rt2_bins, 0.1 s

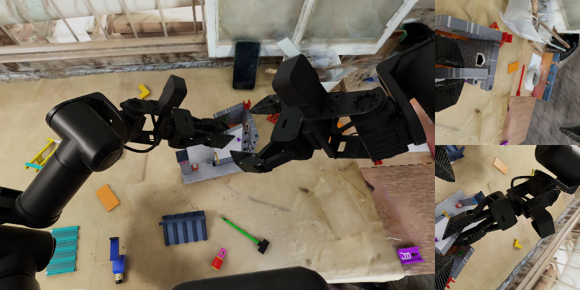R 384 -36 274, 37 63 -69, 87 -49 1, 95. L 442 -36 144, 6 -87 -49, -97 -17 19, 14. Camera 164 16 718, 40 -3 -91, -7 -100 0

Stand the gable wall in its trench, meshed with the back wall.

0 128 128 128 128 128 128 0 128 128 128 128 128 128 255
